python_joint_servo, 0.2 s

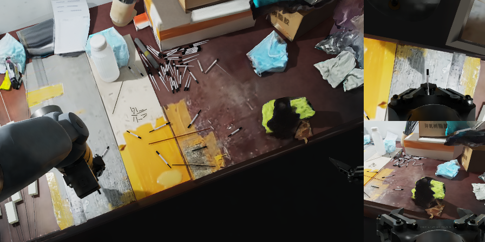R joints -117 71 69 135 26 -30 -31, 300 -328 140, 78 23 -59, 27 -96 -2, 103. L joints 123 71 -43 -93 1 -23 20, 459 241 35, 0 0 -100, -17 99 0, 3. Camera 162 125 944, 38 -15 -92, -36 -93 0
right.servo_j([-2.037, 1.237, 1.205, 2.354, 0.448, -0.517, -0.536])
right.gripper.move(0.103)
left.servo_j([2.138, 1.235, -0.751, -1.623, 0.016, -0.409, 0.352])
left.gripper.move(0.003)

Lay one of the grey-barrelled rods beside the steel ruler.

left.servo_j([2.159, 1.222, -0.739, -1.595, 0.292, -0.484, 0.222])
left.gripper.move(0.000)
